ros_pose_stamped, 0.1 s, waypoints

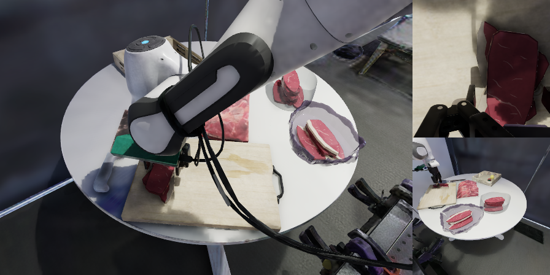R 622 306 49, -1 0 -100, 77 64 0, 80. Camera 227 501 606, 54 -46 -71, -62 -78 3
pose: {position: {x: 0.6216, y: 0.3063, z: 0.0492}, orientation: {x: -0.427, y: -0.904, z: 0.001, w: 0.004}}
gripper: {position: 0.0797}

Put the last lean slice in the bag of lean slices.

pose: {position: {x: 0.6221, y: 0.3068, z: 0.0495}, orientation: {x: -0.424, y: -0.906, z: 0.002, w: 0.001}}
gripper: {position: 0.0267}
